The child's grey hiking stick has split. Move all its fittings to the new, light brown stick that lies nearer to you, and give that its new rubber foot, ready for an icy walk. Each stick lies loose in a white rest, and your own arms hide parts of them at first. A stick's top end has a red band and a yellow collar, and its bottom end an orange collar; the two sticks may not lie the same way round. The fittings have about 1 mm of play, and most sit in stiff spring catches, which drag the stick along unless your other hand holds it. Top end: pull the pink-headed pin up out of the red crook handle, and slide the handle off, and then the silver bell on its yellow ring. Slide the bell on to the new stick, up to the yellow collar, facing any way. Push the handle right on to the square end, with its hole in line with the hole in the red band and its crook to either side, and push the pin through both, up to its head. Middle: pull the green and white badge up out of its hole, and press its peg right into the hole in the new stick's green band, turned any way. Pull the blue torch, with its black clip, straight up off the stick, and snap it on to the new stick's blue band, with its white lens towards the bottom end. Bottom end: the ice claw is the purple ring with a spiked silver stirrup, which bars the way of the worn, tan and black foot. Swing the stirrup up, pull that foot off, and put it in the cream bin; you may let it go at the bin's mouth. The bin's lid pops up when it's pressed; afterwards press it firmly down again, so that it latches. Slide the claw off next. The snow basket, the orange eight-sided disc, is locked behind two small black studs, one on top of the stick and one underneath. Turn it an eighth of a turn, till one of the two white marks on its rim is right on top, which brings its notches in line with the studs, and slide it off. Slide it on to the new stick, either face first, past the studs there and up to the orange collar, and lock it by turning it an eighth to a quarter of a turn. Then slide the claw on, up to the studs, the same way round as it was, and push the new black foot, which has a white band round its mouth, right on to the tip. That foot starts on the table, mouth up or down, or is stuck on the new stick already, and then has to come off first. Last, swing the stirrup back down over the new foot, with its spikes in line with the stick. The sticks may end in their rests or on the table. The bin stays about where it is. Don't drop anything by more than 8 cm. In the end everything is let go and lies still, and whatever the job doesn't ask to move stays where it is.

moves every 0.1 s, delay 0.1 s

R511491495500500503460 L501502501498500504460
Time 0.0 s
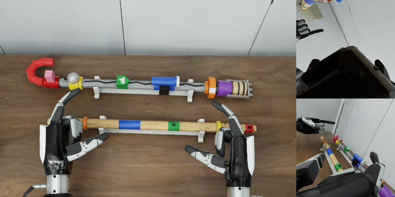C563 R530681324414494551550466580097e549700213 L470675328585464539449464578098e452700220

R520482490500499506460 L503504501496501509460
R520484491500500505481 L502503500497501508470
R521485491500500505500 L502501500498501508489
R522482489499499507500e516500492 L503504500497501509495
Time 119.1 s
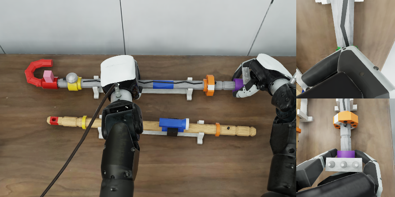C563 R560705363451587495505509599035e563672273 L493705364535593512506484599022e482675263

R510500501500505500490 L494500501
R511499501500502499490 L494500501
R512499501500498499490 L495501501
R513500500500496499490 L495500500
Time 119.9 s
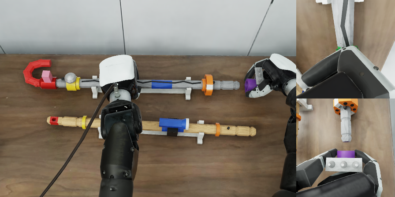C563 R568705363452588495505509599035e568671273 L493705364534593512506485599022e482675263

R510500501500505502490 L496500500
R507500501500504501490 L500500501
R503501500 L502500501
L505501500
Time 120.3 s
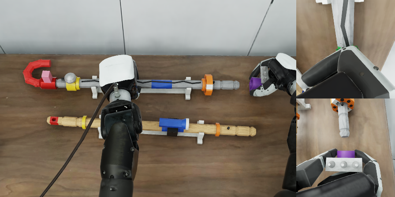C563 R571705364451587497509508599035e568671273 L492705364534593513505484599022e482675263

L506502499
L509502499
L509502499
L507501499
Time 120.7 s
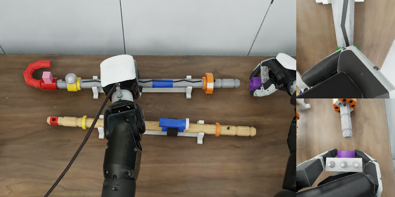C563 R571705364451587497509508599035e568671273 L494705364533593514504484599022e483674263

L505501499
L503502499
L503501499
L503501499
L503501499
L503501499
L503501499
L503501499
L502501499
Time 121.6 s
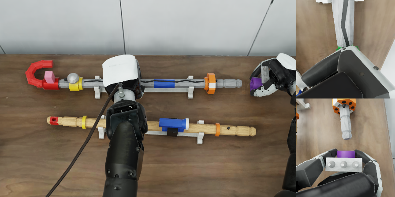C563 R571705364451587497510508599035e568671273 L494705364533593514504484599022e483674263

hold
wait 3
R495490495
R491480490501499500490
R479471479504497500490
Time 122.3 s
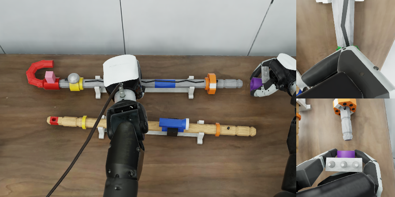C563 R570701362451587498510508599035e566673271 L495705364533593513505484599022e483674263

R472469470506497500490
R469480466506497500490
R471490468505497500490
R476496471504498500490
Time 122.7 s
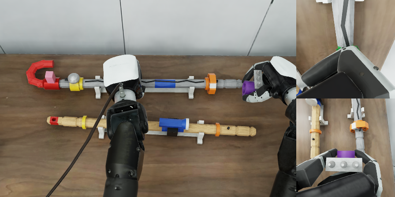C563 R559692351451587502506501600035e560681264 L495705364533593513505484599022e483674263

R476498471505498500490
R474500470505498499490
R472503468505497499490
R480503478503498500490e492513478
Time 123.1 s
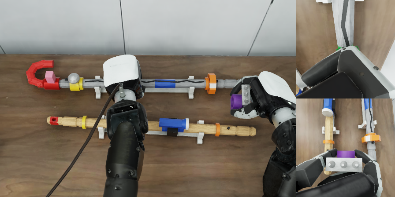C563 R550691341452587508504493600035e553687255 L495705364533593513505484599022e483674263

R482503478503498500490e493512477
R480502474504498500490
R474501470506497500490
R480503479503498500490
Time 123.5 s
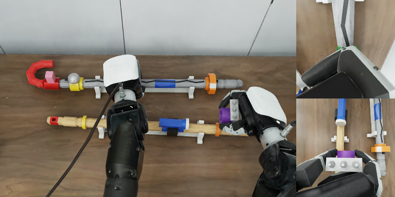C563 R542691333451587512502488599035e548692246 L495705364533593513505484599022e483674263

R481505478502498500490
R479507475503498499490e493510471
R473507470503497499490e492511464
R473516469500496500490
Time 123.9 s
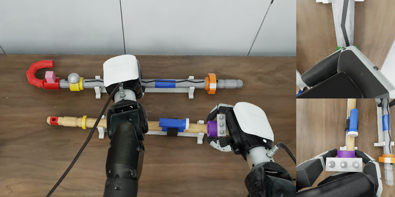C563 R535693324452587514500484599035e543695236 L495705364533593513505484599022e483674263

R475520471498497500490
R478521474497497500490
R484514482498497500490e499504480
R488513487495498500490e503502490
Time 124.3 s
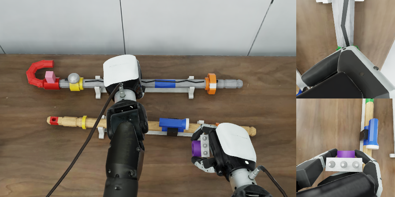C563 R526699316451586511497486599035e539698226 L495705364533593513505484599022e483674263

R491514489492499499490
R491513490492498499490
R492509493495498500490
R495508496491499500490
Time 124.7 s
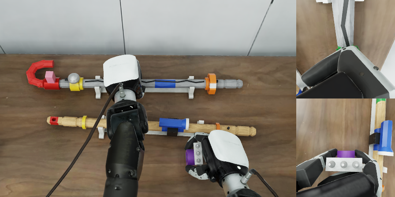C563 R524703313452587504496493600035e539698226 L495705364533593513505484599022e483674263

R497510498487500500490
R497504502491499501490
R497501503496499501490
R499504502497499500490
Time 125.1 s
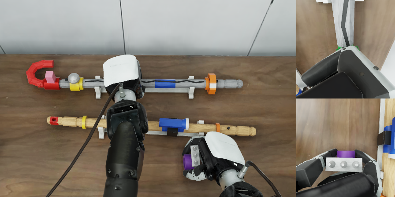C563 R524706312451587493496506600035e539697229 L495705364533593513505484599022e483674263

R499507501496499500490
R499505501
R500504501
R500504500
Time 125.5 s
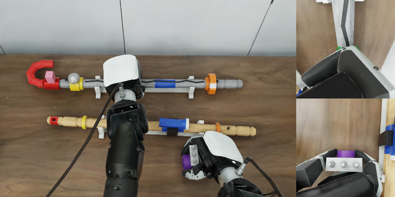C563 R523708312451586489496510599035e538697230 L495705364533593513505484599022e483674263

R500503500e496499499
Re496499500
hold
hold
